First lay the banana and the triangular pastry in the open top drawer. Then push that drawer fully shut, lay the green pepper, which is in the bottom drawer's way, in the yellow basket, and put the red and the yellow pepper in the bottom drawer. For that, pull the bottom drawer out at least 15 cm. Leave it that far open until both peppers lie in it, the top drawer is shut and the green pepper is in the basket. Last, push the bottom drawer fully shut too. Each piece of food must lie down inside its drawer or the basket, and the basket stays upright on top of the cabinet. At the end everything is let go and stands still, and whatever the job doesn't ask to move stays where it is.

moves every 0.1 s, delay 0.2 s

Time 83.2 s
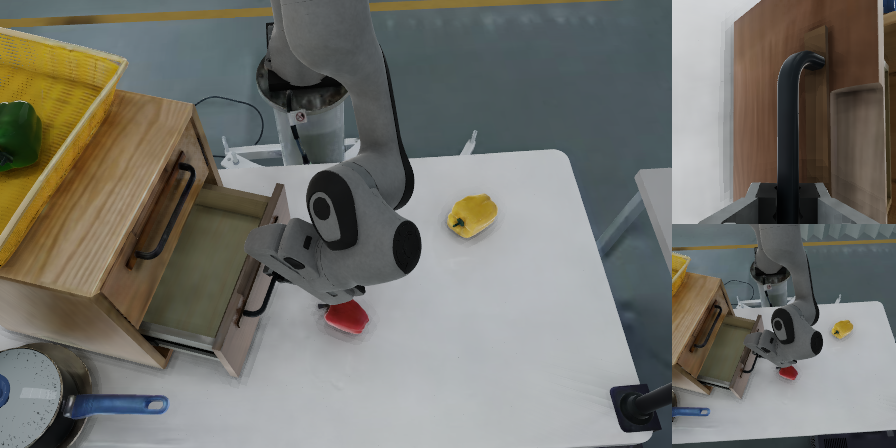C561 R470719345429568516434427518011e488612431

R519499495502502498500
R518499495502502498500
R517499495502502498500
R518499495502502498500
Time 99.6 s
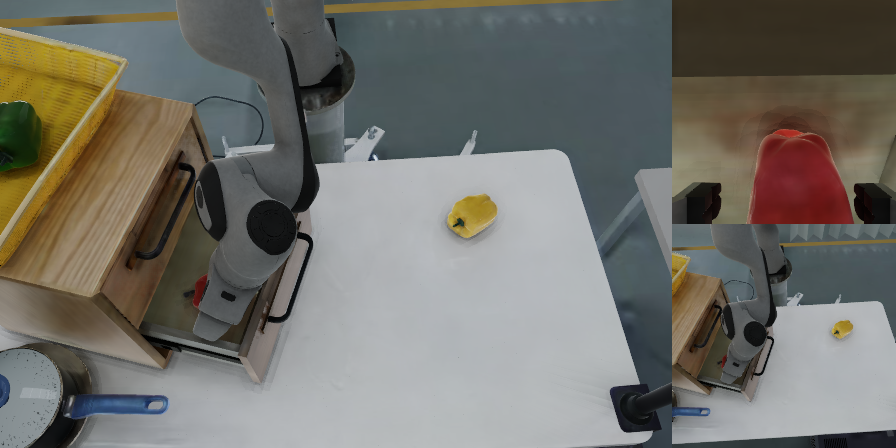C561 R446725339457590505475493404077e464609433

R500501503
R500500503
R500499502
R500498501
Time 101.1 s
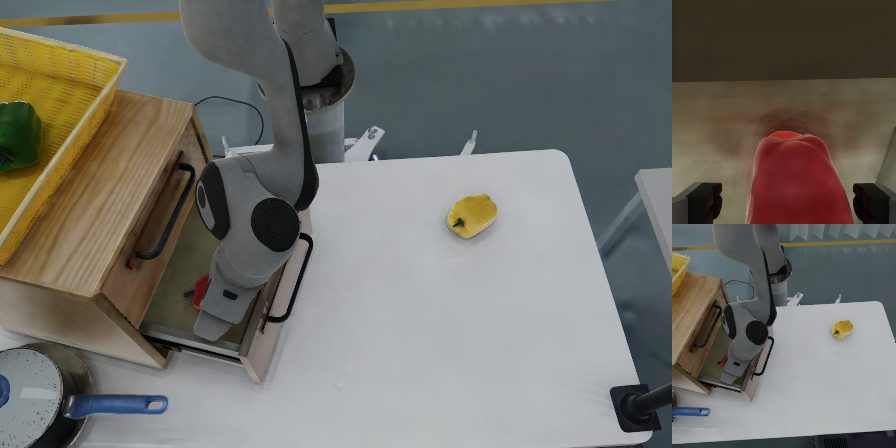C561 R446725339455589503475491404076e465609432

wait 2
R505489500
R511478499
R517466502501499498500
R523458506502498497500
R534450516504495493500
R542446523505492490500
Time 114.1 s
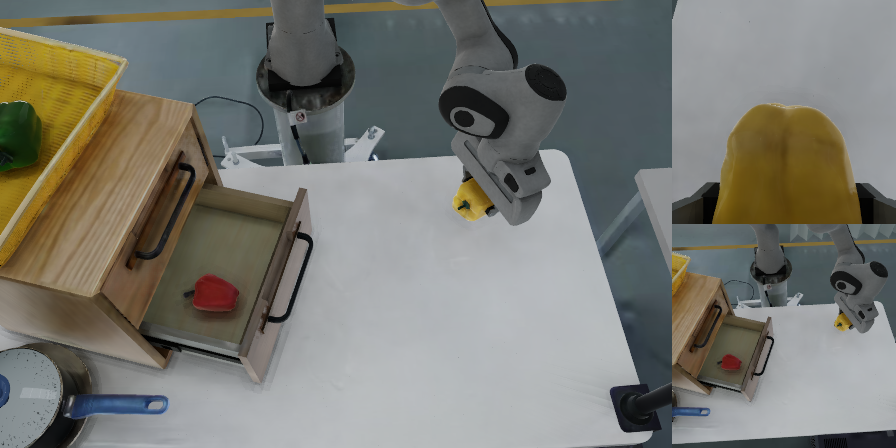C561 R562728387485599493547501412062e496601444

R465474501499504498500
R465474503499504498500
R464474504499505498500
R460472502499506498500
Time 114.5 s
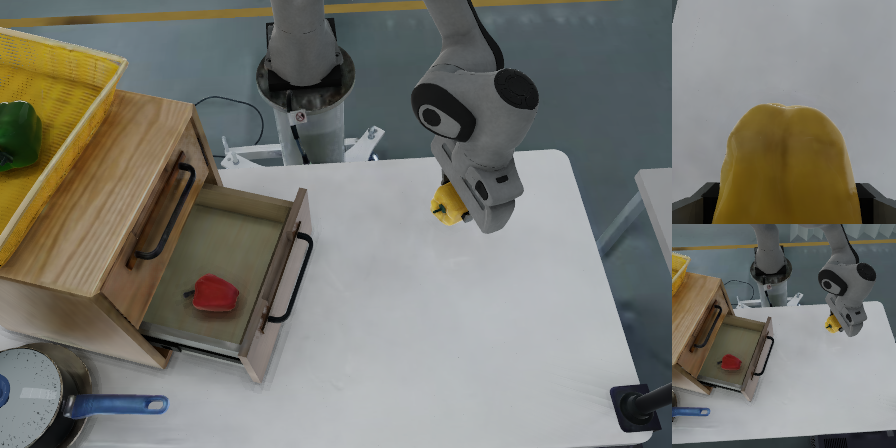C561 R550723383487599496540502409062e490597447

R466476502498505498500
R464476501498505499500
R462475502499505499500
R459474501499505499500
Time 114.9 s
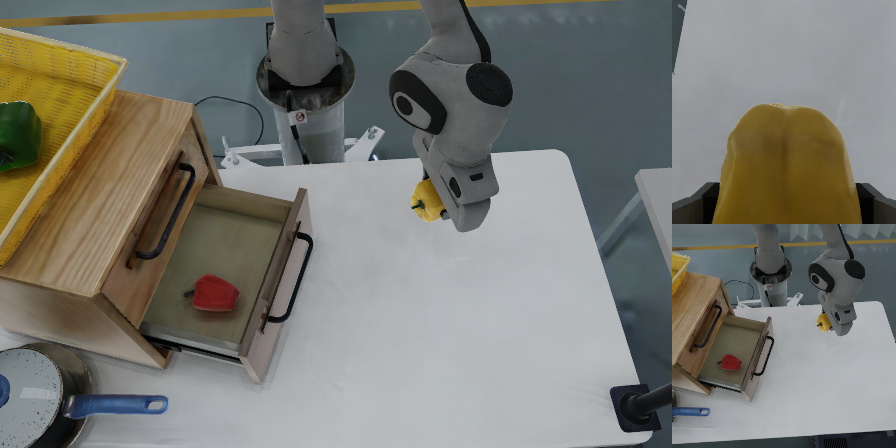C561 R541718381488599498535502406062e486593452

R465477502499504499500
R464476502499505500500
R462475503499505501500
R458474502500506501500
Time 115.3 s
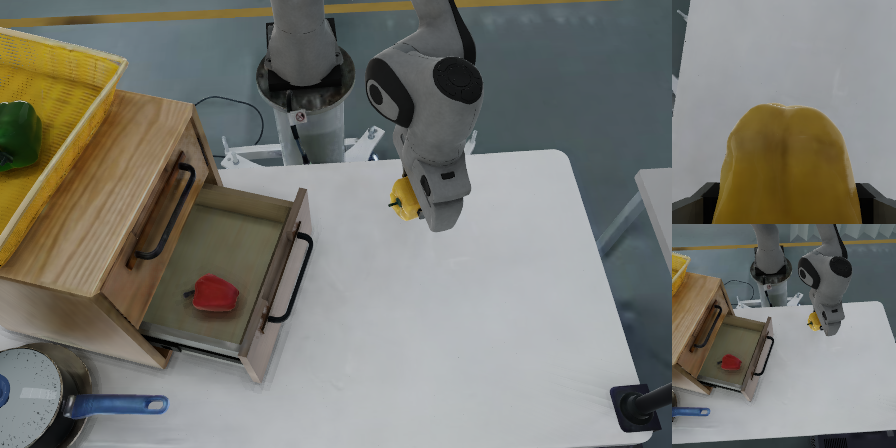C561 R530712378491600499529502404062e483590458

R464477503500505502500
R462477502500505502500
R460477502500505502500
R455475502500506502500
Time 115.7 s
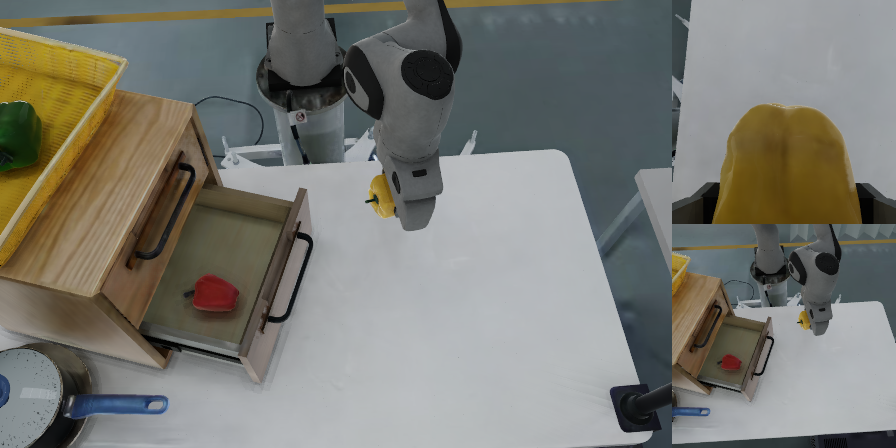C561 R520706376492600500523502403062e481587463

R463479503500505502500
R461479503500505502500
R460479503501506503500
R456478502501507503500
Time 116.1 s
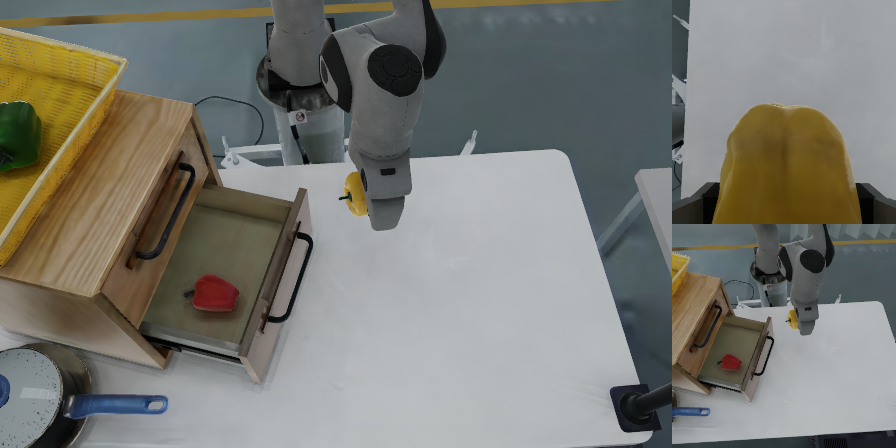C561 R510702374491600501518502402062e480586467

R464481502501505502500
R463482501501505502500
R461483500501506502500
R456483498501507503500
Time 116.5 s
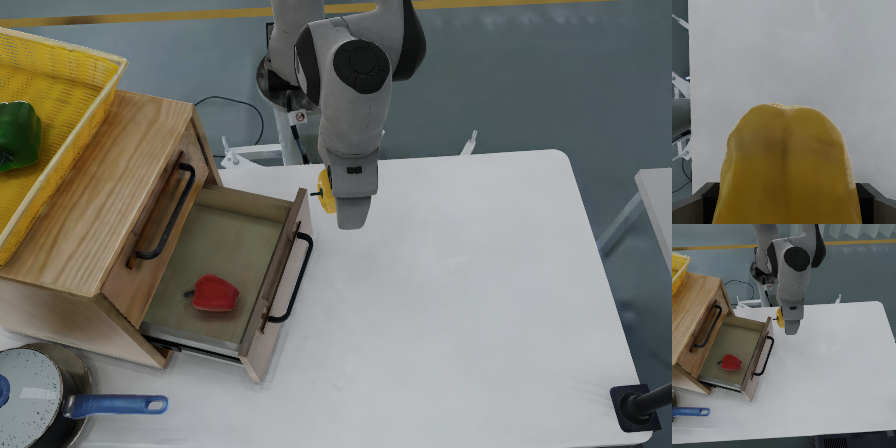C561 R497697373490599502511503401062e479585471

R464485498501505502500
R462489497501505503500
R460492497501506503500
R455495496501507504500
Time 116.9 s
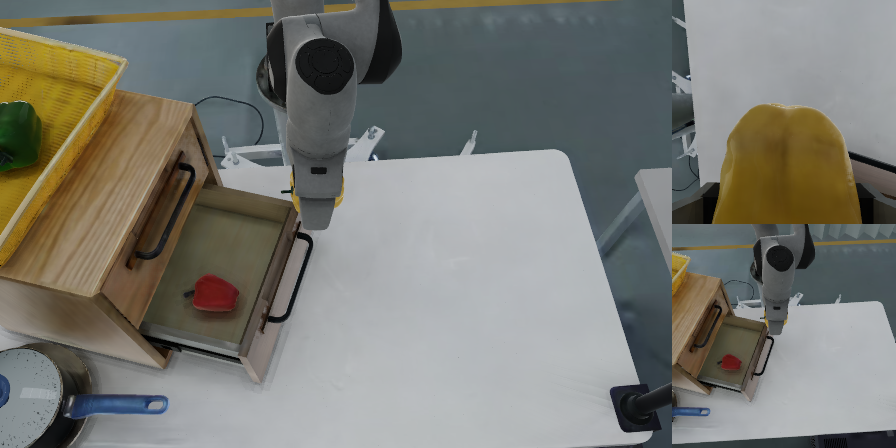C561 R486694371489599504504504400062e477584472

R462496496501505504500
R462502495501505504500
R462509493502505505500
R460513491502506505500
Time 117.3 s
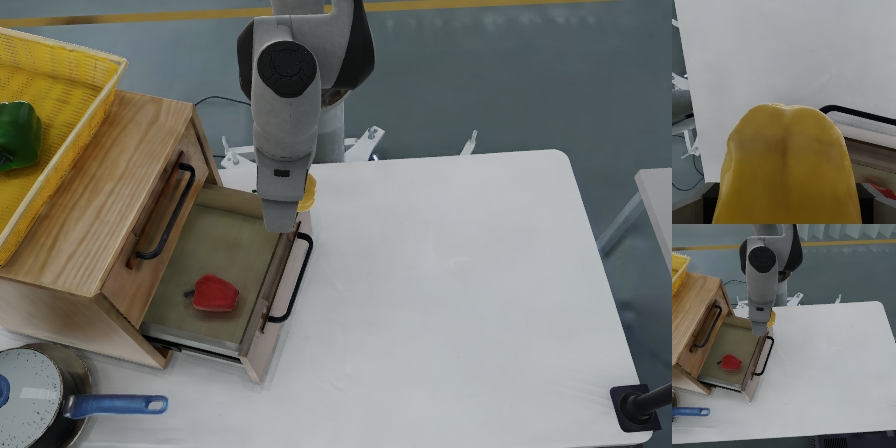C561 R475694370488599505497504400062e475584472

R461522489502507505500
R463529487501508505500
R469529486500507505500
R475535485499507504500
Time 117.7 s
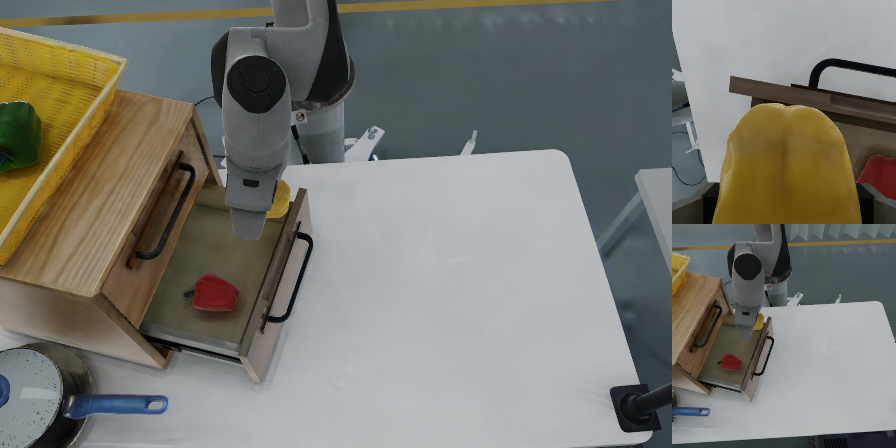C561 R463697369485599508491506401062e472586467

R479539484499507504500
R484534486499506504500
R488533487498505503500
R491530488498504503500
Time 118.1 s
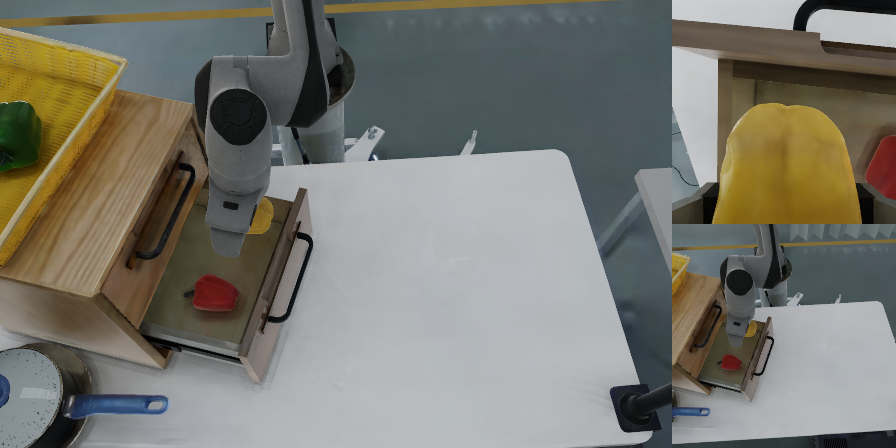C561 R456707367483598510485507401062e468589459

R492527489498503503500
R494520490498502502500
R496517491498502502500
R497515492498502502500
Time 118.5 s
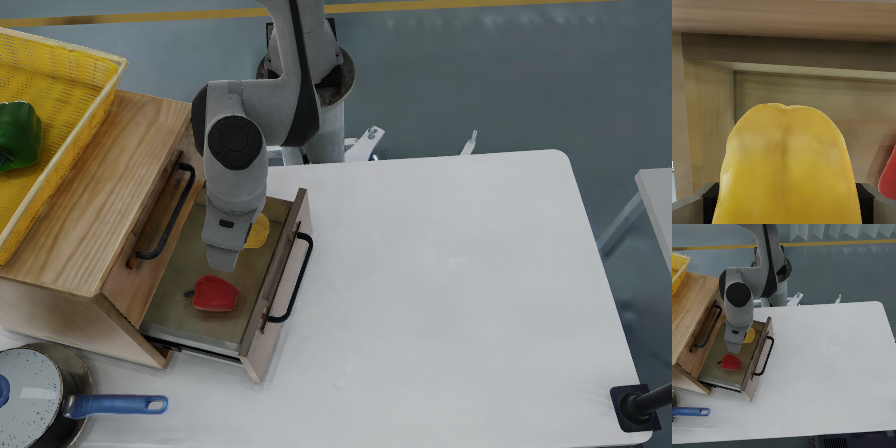C561 R453717365483598511481508402062e465593453

R497513493498501503500
R498512493498501503500
R498511493497501503500
R498509493497501502500
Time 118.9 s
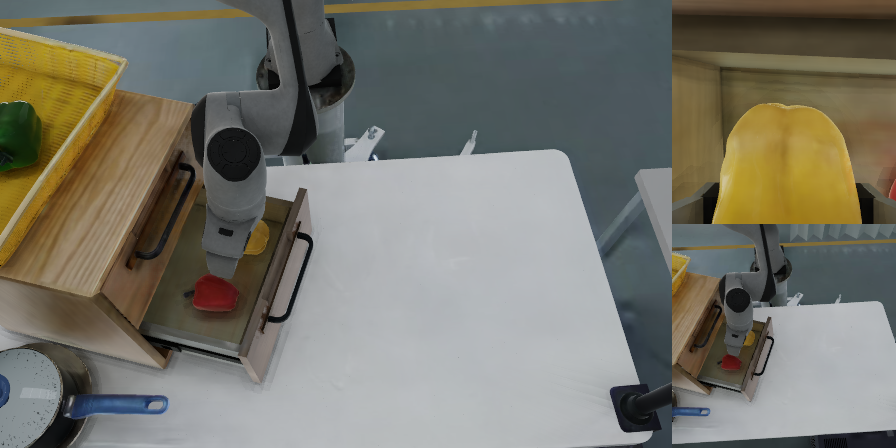C561 R453721365484598511480508402062e464595450

R499509494498501502500
R499508494498501503500
R499506494498500503500
R499505494498500503500
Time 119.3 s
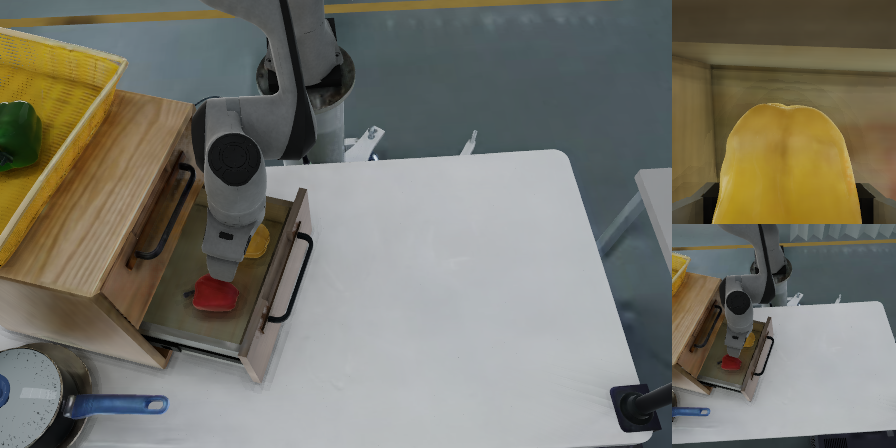C561 R452724365484598511480508402062e463596448

R499503494498500503517
R499502494498501503517
R499501494498501503512
R499501494498500503500
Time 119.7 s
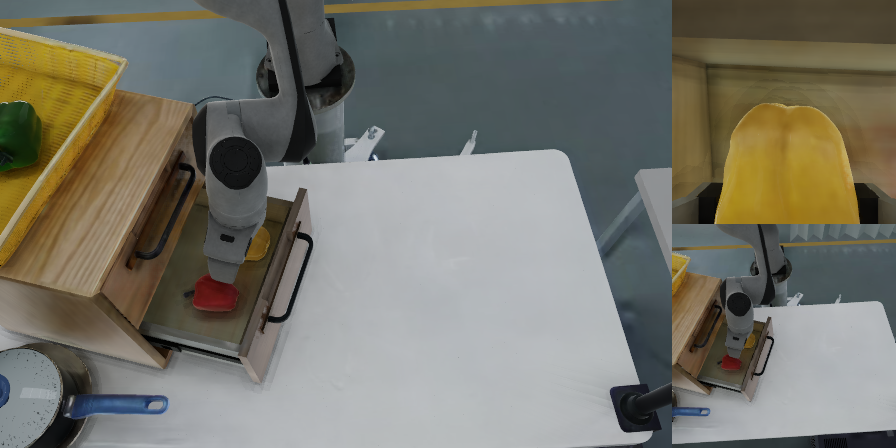C561 R452725364484598511480508402072e463597447

R499501496
R500501497
hold
hold
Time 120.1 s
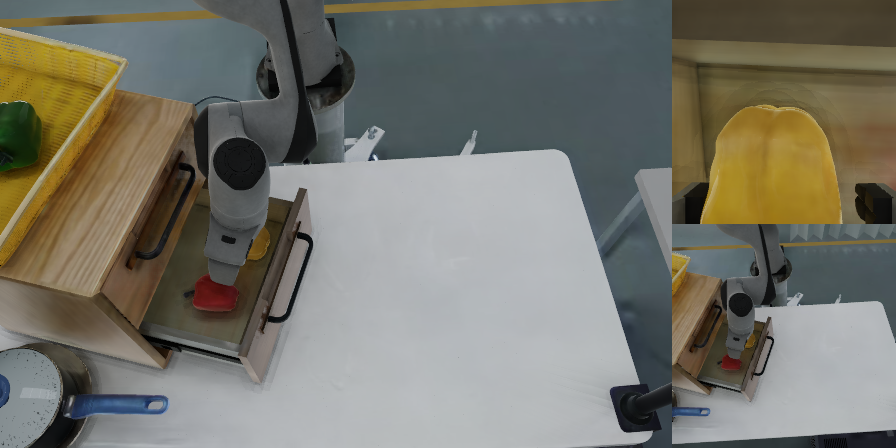C561 R452725363482598510480506402078e464597446

hold
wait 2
R502489500
R504479499
R508469497
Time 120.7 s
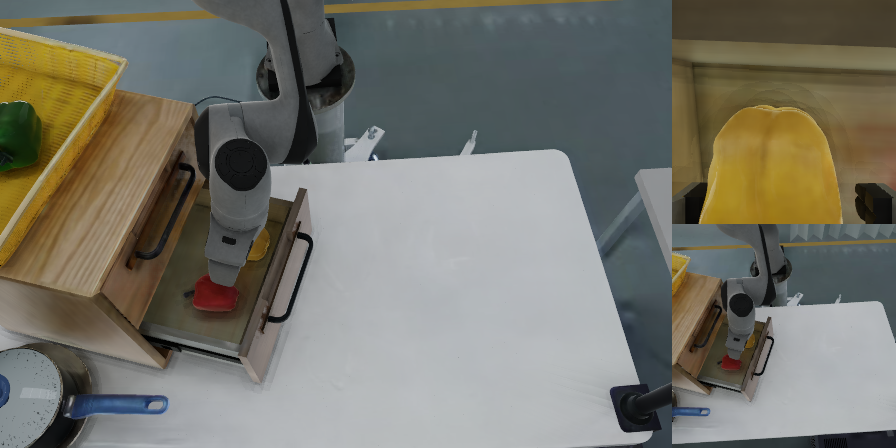C561 R452725363481598509479505402078e464597446

R511461498
R521454496501501500500
R528451494501501501500
R535454491502501502500
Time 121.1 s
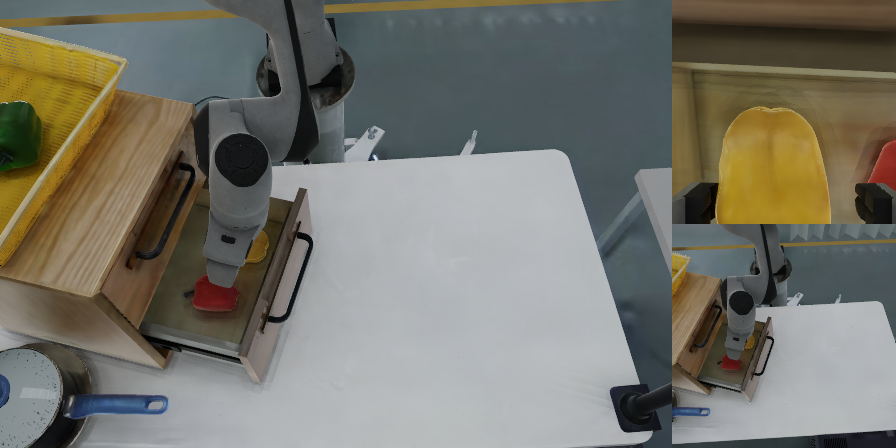C561 R453720360480598507479503402078e465596448

R540460489502502502500
R535469492502502502500
R536479490503503502500
R537485489503503503500
